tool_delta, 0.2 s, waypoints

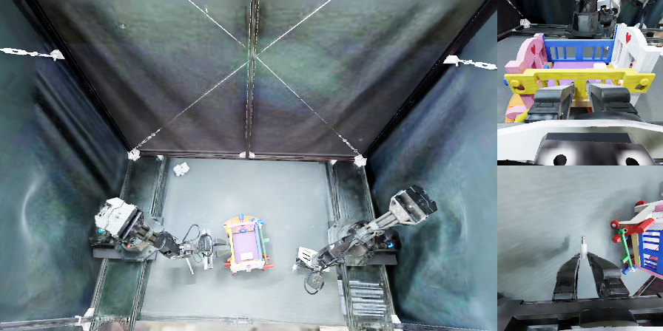R 233 1162 158, -47 88 -9, -85 -42 32, 12. L -50 1117 214, 96 26 12, 13 0 -99, 15. Camera 1215, 2 88 47, 100 -2 0

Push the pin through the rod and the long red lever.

R504510505490495512488 L500500499501500499485
